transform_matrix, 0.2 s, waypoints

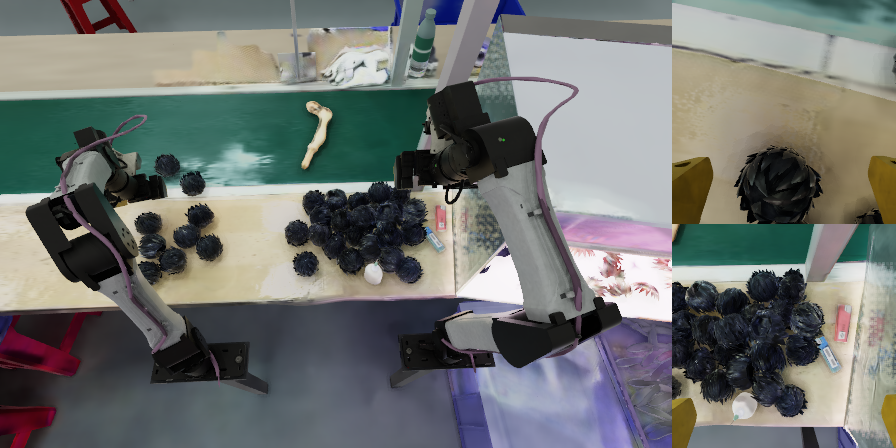R 273 -220 320, 49 1 -87, 0 -100 -1, 94. L 402 464 91, 29 7 -96, 21 -98 -1, 84. Camera -129 -18 865, 49 -2 -87, -5 -100 0
right matrix: 0.874 0.003 0.485 0.273 -0.001 -1.000 0.007 -0.220 0.485 -0.007 -0.874 0.320; gripper: 0.094
left matrix: 0.935 0.212 0.285 0.402 0.199 -0.977 0.072 0.464 0.294 -0.011 -0.956 0.091; gripper: 0.084

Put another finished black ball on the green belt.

left matrix: 0.950 0.188 0.251 0.364 0.183 -0.982 0.042 0.459 0.255 0.006 -0.967 0.099
